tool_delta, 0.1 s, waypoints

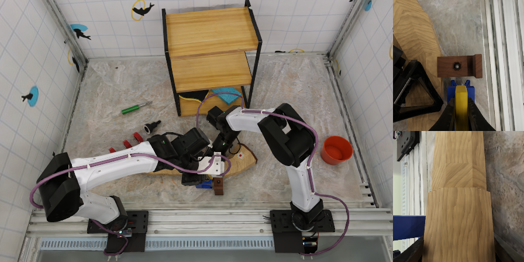R -7 914 358, -55 63 -55, 7 70 71, 53. L -1 833 300, 48 88 -2, -7 1 -100, 11. Camera 951, -3 87 49, 100 4 0

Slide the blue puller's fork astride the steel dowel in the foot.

R500501500500500501488 L501496498501501500489
